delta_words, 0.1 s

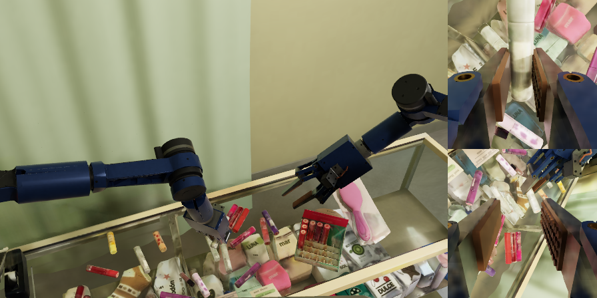R 145 693 640, -74 67 -10, -65 -67 37, 31. L -31 833 636, 13 92 38, 91 5 -42, 15. Camera 936, -1 65 76, 100 2 0

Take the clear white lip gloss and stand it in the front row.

R right 0 tipaway 0 open 1 L right 20 up 15 near 1 tipaway 6 cw 8 tipright 1 close 6
